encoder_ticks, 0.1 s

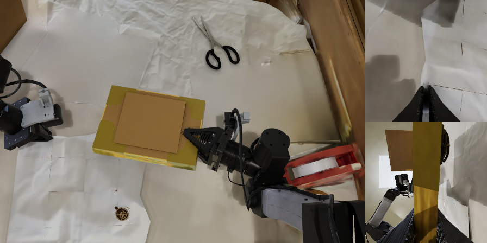R joints 0 88 21 52 -58 78, 322 -165 134, 51 85 -15, -8 -12 -99, 17. L joints -11 111 78 -49 32 66, 355 149 61, 0 -55 -84, -98 -15 10, 8. Camera 5 -12 857, 43 -18 -89, -8 -98 16
2049,3049,2292,2643,1386,2938,17,1926,3314,2934,1488,2418,2796,8

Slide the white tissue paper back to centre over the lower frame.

2049,3049,2292,2643,1386,2938,0,1925,3323,2938,1497,2416,2793,0
